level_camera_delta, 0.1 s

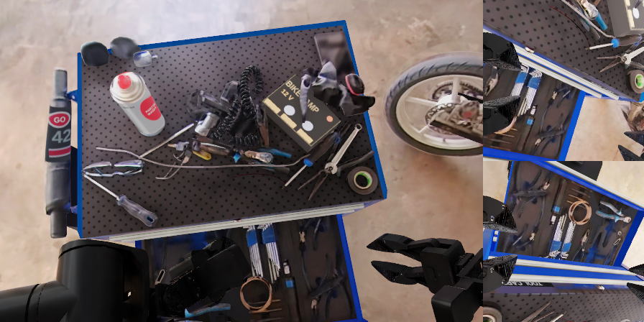R 255 731 4, -56 81 15, -28 -36 89, 31. L -21 717 2, 46 84 29, 48 4 -88, 36. Camera 761, -2 96 27, 100 2 0

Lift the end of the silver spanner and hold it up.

R493468567494482486501 L546481545502492495501
